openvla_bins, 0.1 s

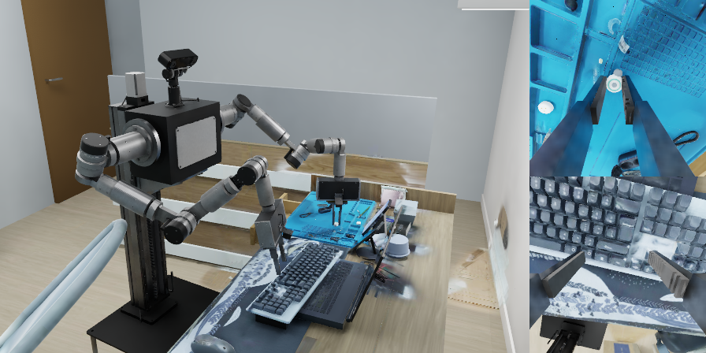R 47 255 1361, 21 93 29, -25 34 -91, 67. L 275 174 1791, 0 94 34, -100 -1 4, 16. Base. Camera 809, 0 -94 -34

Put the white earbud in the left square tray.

128 128 128 128 128 128 185 128 123 127 128 128 128 29 128 128 128
